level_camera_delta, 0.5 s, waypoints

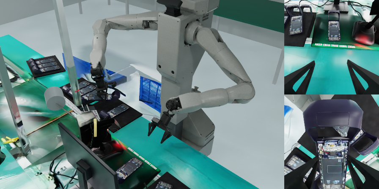R -261 1195 1717, 20 98 -2, -2 -2 -100, 75. L 77 1173 1272, -47 70 -53, -75 0 66, 90. Base. Camera 1276, 0 56 83, 100 0 0

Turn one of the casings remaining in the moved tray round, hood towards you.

R503503504501458499493 L500500500500500499500 B500500501
